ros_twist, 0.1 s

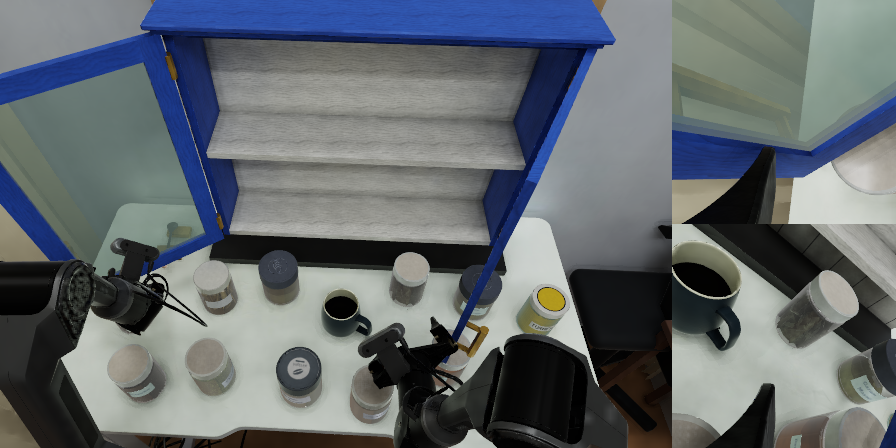R 264 -118 195, 85 -6 -52, 27 -79 55, 99. L 355 445 191, 56 56 -61, 12 -78 -61, 99. Camera -90 4 965, 62 2 -79, 4 -100 0

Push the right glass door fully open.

right_twist: {linear: {x: -0.064, y: -0.135, z: -0.020}, angular: {x: -0.14, y: 0.23, z: -0.18}}
right_gripper: {position: 0.099}
left_twist: {linear: {x: 0.000, y: 0.000, z: 0.000}, angular: {x: 0.00, y: 0.00, z: 0.00}}
left_gripper: {position: 0.100}
